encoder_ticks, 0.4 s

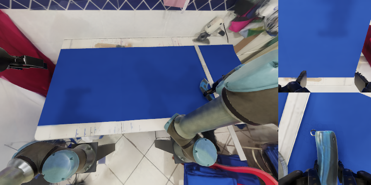R joints 36 -82 130 -139 -90 -72, 357 -582 31, 0 0 -100, -32 95 0, 35. L joints 73 -126 113 -104 -83 -14, 371 381 411, 46 0 -89, 1 100 0, 88. Camera 79 -1 763, 40 -7 -91, -8 -100 4
2460,1119,3526,465,1023,1234,35,2877,609,3334,870,1106,1887,88

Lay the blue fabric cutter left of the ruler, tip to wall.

2461,1134,3533,445,1023,1234,6,2877,609,3334,870,1106,1887,88
